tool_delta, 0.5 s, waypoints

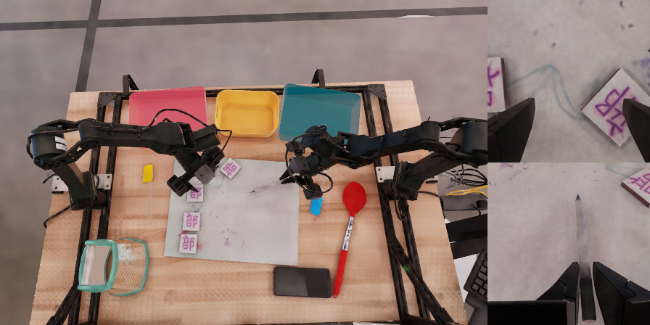R 108 912 259, -71 66 -24, -29 3 96, 8. L -135 924 261, 24 93 -27, -70 -2 -71, 64. Camera 972, -2 94 33, 100 2 0

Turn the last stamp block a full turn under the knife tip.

R533561478477471522492 L510448502537499393505
